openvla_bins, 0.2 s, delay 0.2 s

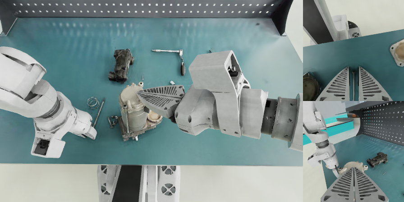R -22 -13 361, -77 -14 62, 53 -67 51, 0. L -222 122 533, 1 45 89, -98 -16 9, 25. Camera 546, 0 -45 -90

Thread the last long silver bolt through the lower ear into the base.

128 128 128 128 128 128 0 128 128 127 128 128 128 56
